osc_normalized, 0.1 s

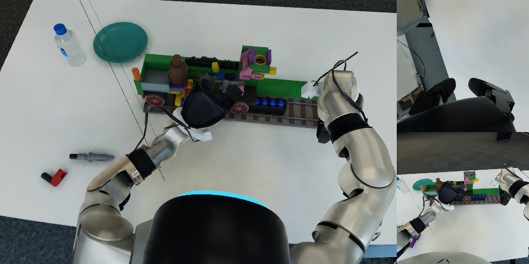R 309 -236 107, -70 7 -71, 68 -20 -70, 21, tips -15 65 132, -15 94 129, -51 38 63. L 377 1 157, 87 -33 -36, 1 -72 69, 12, tips 3 70 124, 4 89 130, 43 37 57. Camera -4 10 699, 44 6 -90, 14 -99 0

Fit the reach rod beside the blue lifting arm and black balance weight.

[0.000, 0.000, 0.000, 0.000, 0.000, 0.000, 0.42, 0.000, 0.000, 0.000, 0.000, 0.000, 0.000, 0.000, 0.000, 0.000, -0.004, -0.008, -0.013, 0.011, 0.012, -0.009, 0.44, 0.003, -0.012, 0.004, 0.002, 0.008, 0.004, 0.000, 0.000, 0.000]
